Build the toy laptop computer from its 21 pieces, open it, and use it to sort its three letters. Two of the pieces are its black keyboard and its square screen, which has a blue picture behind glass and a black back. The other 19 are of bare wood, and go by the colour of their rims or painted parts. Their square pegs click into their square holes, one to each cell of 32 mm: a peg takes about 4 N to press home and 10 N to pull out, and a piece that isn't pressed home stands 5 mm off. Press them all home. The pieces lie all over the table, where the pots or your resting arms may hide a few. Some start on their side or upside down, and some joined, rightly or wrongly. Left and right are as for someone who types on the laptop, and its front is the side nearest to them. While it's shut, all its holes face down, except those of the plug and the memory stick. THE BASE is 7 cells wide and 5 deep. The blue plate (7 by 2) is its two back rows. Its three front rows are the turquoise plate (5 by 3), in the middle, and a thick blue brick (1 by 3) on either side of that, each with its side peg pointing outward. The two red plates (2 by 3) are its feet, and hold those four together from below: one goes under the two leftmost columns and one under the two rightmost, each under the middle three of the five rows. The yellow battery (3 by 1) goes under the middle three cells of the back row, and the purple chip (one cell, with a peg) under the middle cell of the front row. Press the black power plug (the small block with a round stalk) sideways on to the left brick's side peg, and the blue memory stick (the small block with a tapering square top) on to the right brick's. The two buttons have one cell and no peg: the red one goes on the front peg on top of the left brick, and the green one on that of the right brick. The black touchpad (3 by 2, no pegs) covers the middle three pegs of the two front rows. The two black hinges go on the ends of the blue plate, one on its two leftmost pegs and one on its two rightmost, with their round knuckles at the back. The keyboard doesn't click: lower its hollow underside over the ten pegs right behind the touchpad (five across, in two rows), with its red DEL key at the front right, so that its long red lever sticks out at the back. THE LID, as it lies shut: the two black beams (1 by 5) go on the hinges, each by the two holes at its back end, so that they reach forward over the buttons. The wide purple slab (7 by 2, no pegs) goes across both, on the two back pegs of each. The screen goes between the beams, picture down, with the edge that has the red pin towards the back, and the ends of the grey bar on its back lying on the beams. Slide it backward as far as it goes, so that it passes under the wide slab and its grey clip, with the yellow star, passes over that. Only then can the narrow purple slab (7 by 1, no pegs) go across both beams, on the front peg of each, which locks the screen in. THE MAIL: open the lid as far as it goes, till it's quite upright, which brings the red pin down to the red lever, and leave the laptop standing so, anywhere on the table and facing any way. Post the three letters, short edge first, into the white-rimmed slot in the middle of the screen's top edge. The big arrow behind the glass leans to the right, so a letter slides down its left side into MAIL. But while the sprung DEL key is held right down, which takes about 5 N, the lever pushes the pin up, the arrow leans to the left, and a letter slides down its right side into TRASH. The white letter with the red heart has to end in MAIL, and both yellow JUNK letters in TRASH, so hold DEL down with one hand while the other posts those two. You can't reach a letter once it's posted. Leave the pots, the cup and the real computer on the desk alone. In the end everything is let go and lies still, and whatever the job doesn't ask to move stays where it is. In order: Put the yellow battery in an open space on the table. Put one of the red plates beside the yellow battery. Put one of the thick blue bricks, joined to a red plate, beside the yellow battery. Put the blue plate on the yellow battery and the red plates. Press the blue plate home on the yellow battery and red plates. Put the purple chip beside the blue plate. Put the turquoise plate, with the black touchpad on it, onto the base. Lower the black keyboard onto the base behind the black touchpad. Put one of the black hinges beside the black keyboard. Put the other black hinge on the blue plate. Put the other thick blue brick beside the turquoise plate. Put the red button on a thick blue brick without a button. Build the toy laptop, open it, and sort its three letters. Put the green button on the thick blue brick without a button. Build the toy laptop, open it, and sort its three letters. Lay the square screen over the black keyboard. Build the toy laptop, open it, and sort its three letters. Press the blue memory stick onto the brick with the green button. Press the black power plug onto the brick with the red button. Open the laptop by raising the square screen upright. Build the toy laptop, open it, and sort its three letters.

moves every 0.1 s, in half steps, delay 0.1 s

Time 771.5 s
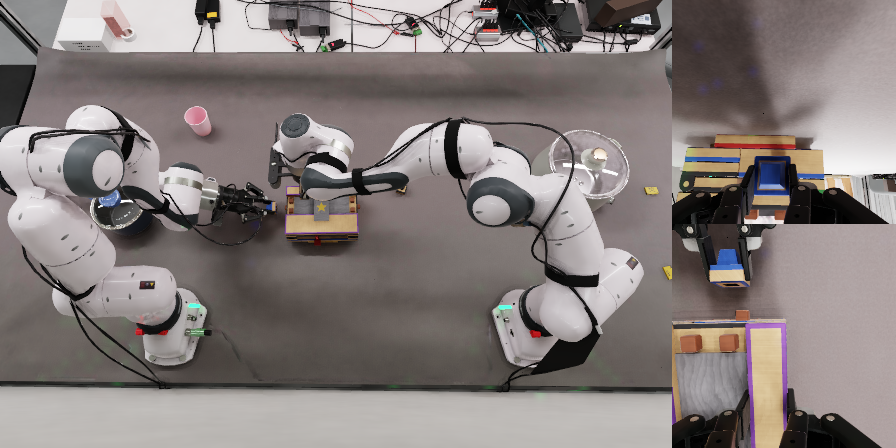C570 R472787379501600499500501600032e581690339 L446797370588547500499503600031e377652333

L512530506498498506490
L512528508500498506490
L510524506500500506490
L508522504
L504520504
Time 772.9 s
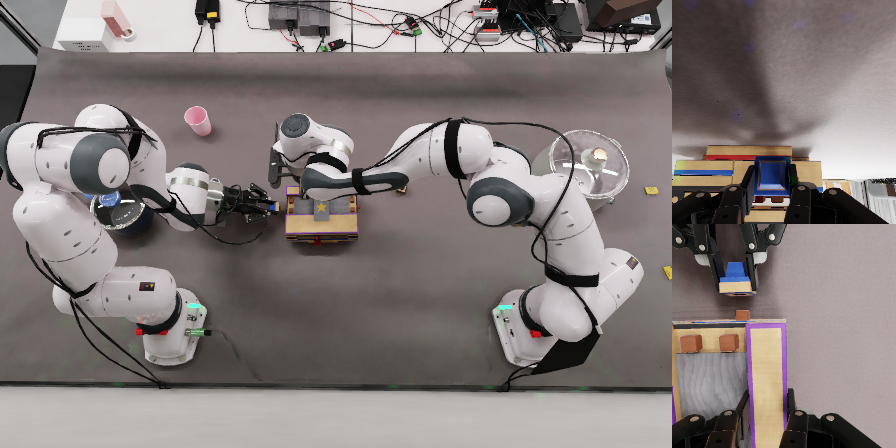C570 R472787379501600499500501600032e581690339 L448800371587549500498503600031e378654336

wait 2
L498496500
L498496500
L498496500
L498496500
L498496500
L498496500
L498496500
L498496500
R502504500 L500496502
R502508500 L504494504502502502490
R502508500 L506494504
R502510500 L510494502
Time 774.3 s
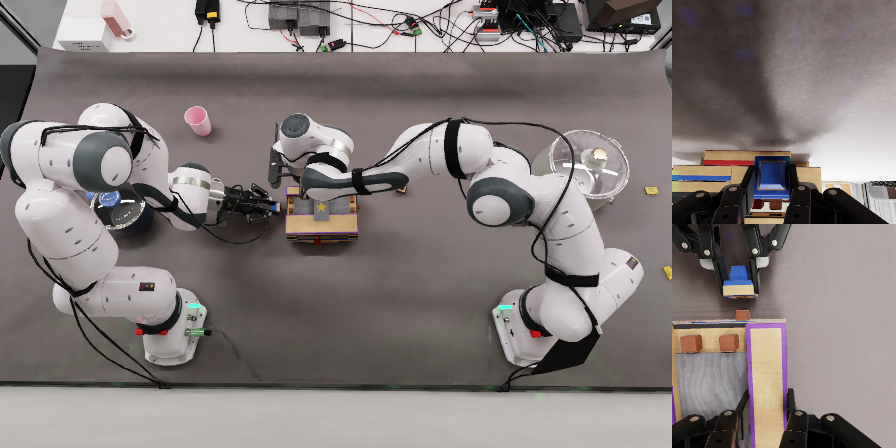C570 R472787379501600499500501600032e581690339 L449801371587550500498503600031e378655337

R500510500 L510494500
R500510500 L510494500
R500510500 L508496500
R500510500 L508496500
R500510500 L506496500
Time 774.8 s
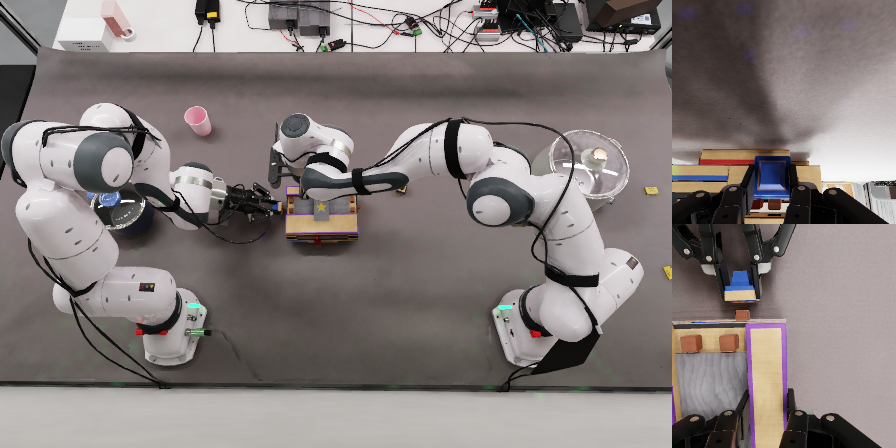C570 R472787379501600499500501600032e581690339 L450801371587550500499502600031e379655337

R500510500 L506496498
R500510500 L504496500
R500510500 L504496500
R500510500 L504496500
R500510500 L502496500
R500510500 L502496500
R500510500 L502496500
R500510500 L502496500
R500510500 L502496500
R500510500 L502496500
R500510500 L502496500
R500510500
R500510500
R500510500
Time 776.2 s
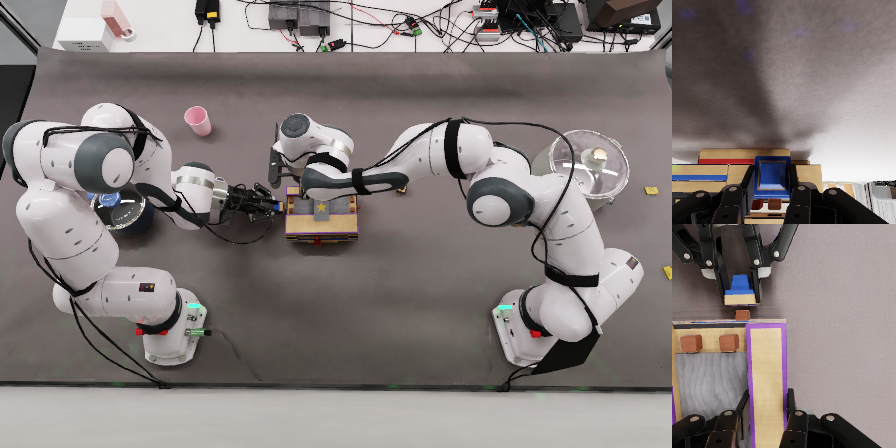C570 R472787379501600499500501600032e581690339 L451801371587550499499502600031e379655337

R500510500
R500510500 L500494500
R500510500 L500492500
R500510500 L502492498
R500510500 L502492498
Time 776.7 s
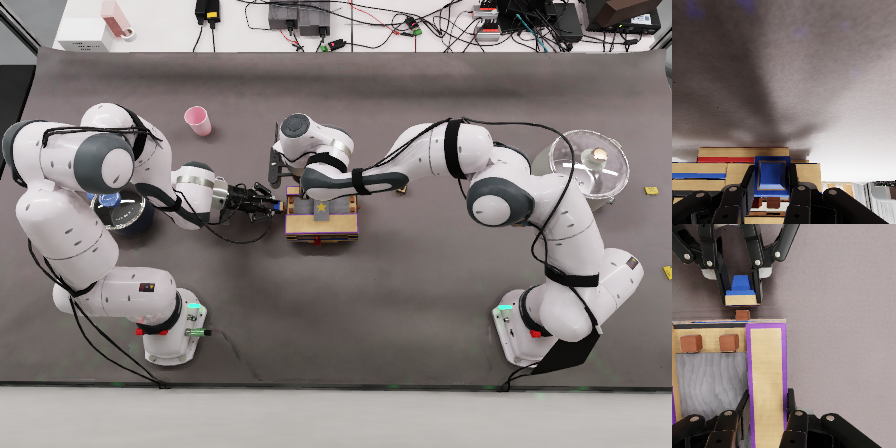C570 R472787379501600499500501600032e581690339 L451800372587550500499502600031e380655336

R500510500 L502494496
R500510500 L502496496
R500510500 L500498496
R500510500 L500500496
R500510500 L498500496
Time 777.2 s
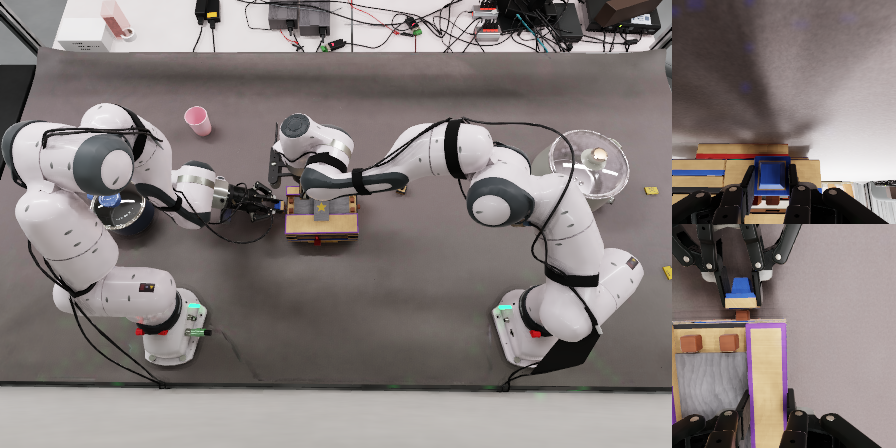C570 R472787379501600499500501600032e581690339 L452800372587550500499502600031e380654336

R500510500 L498500496
R500510500 L498500496
R500510500 L498500496
R500510500 L498500496
R500510500 L498500496
R500510500 L498500496
R500510500 L498500496
R500510500 L498500496
R500510500 L498498496
R500510500
R500510500
R500510500
R500510500
R500510500 L502498500
R500510500 L506500500
R500510500 L508500500
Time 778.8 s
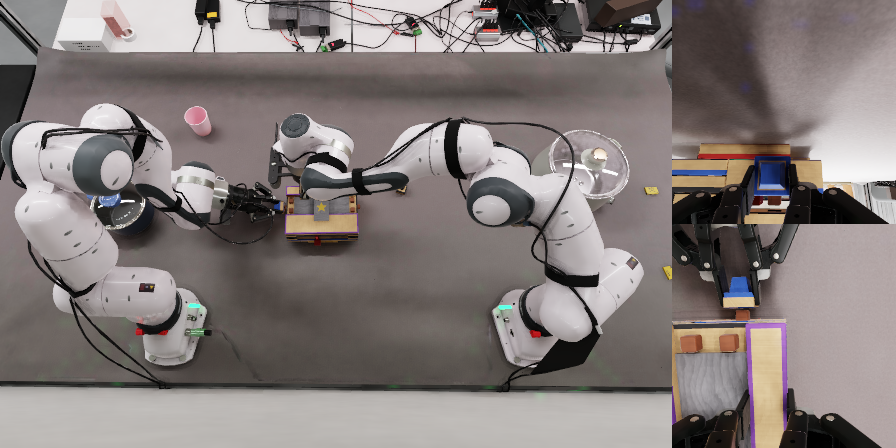C570 R472787379501600499500501600032e581690339 L452800371587550500499502600031e380654335

R500510500 L510500500
R500510500 L510502500
R500510500 L510502502
R500510500 L512500502
R500510500 L514500502
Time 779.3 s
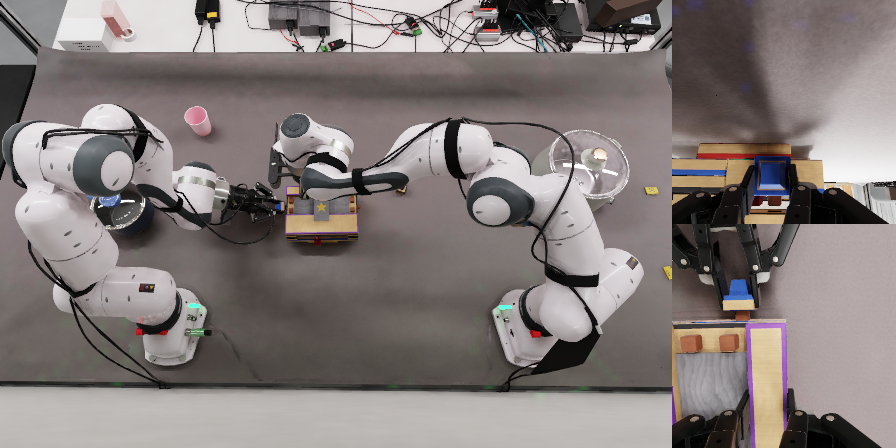C570 R472787379501600499500501600032e581690339 L452800371586550500498503600031e380654335

R500510500 L514500502
R500510500 L514500500
R500510500 L514500500
R500510500 L512500500
R500510500 L512500500
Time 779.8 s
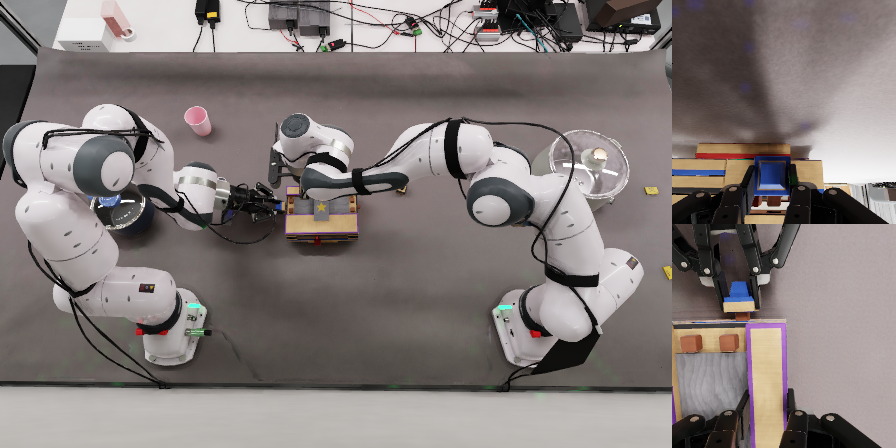C570 R472787379501600499500501600032e581690339 L453800371586551500498503600031e380654335

R500510500 L512500500
R500510500 L512500500
R500510500 L512500500
R500510500 L510500500
R500510500 L510500500
R500510500 L508500500
R500510500 L506500500
R500510500 L506500500
R500510500 L506500500
R500510500 L506500500
R500510500 L506500500
R500510500 L506500500
R500510500 L506500500
R500510500 L506500500
R500510500 L506500500
R500510500 L506500500
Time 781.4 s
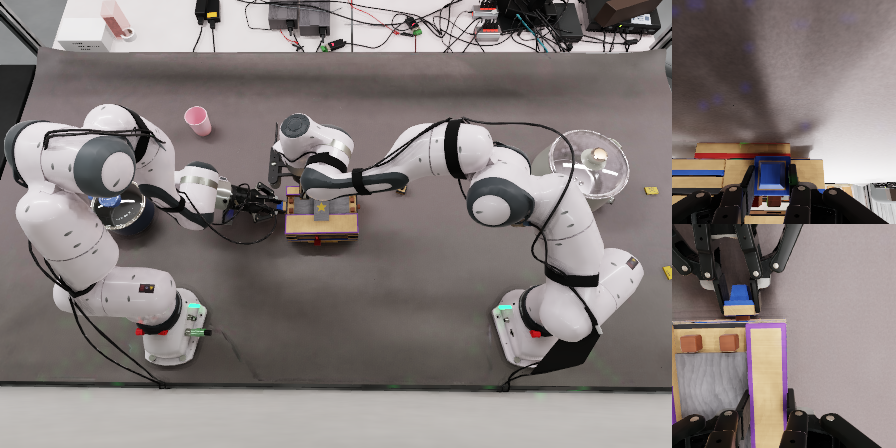C570 R472787379501600499500501600032e581690339 L454800371586551500499502600031e381654335

R500510500
R500510500
R498516502 L508500502
R496522506 L514500502502502496490
R492522506500502502490 L522500504
R488522508 L528498504
R488522504 L530500502
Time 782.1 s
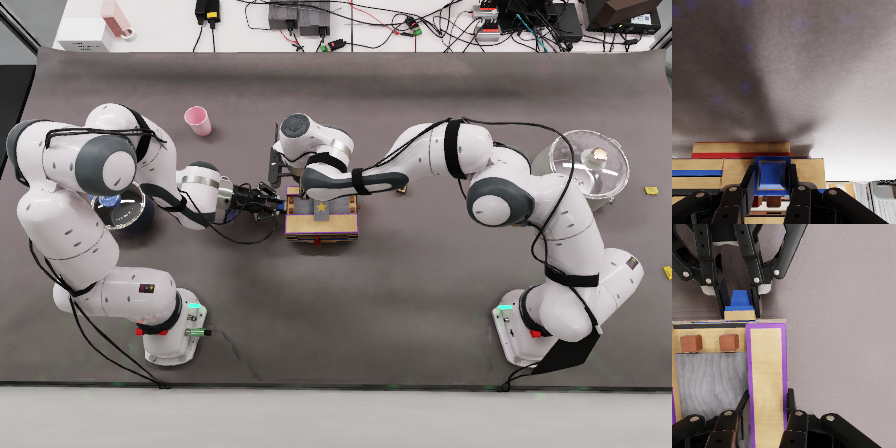C570 R472787379501600499500501600032e581690339 L455800371587550500500502600031e381655336

R486524502500500500490 L536500500500498498490
R486524502 L536500500
R486524500 L538500500
R486524500 L536500500
R486524500 L536500500
R488520498 L530500498
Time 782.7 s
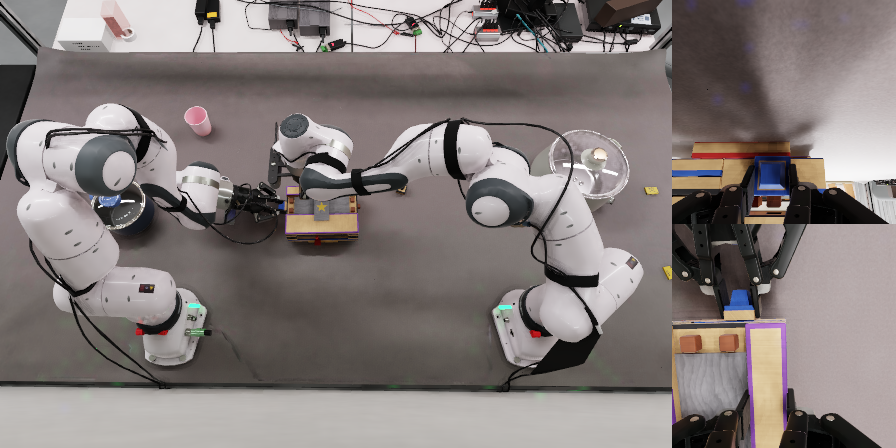C570 R472787380501600500500500600032e581690338 L455800371587550500499501600031e381655336

R492514498 L524500498
R494510496 L518500496
R496506496 L512500496
R496506496 L512500496
R498506498 L508500498
R500504500 L502500498
R500504500
R500504500
R500504500
R500504500
R500504500
R500504500
R500504500
R500504500
R500504500
R500504500
R500504500
R500504500
R500504500
R500504500500500502514
R500504500500500502514 L502502498
R500476498502498502514
R504446498504498502509
R530430482504494496519
